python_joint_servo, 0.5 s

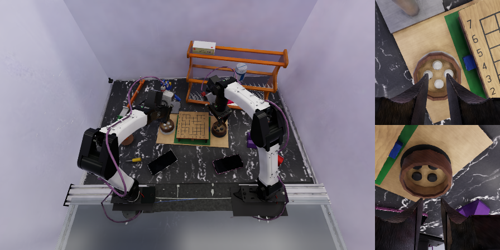R joints 26 122 106 -72 0 -7, 348 -136 87, 4 2 -100, 55 -83 0, 23. L joints -20 93 61 -18 4 5, 377 157 91, 58 -28 -77, -44 -90 0, 22. Camera -117 18 845, 51 3 -86, 0 -100 -4
right.servo_j([0.456, 2.125, 1.855, -1.260, -0.003, -0.129])
right.gripper.move(0.023)
left.servo_j([-0.348, 1.624, 1.073, -0.319, 0.065, 0.083])
left.gripper.move(0.022)

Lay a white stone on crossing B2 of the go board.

right.servo_j([0.452, 2.120, 1.720, -1.108, -0.005, -0.098])
left.servo_j([-0.360, 1.680, 1.001, -0.169, 0.037, 0.057])
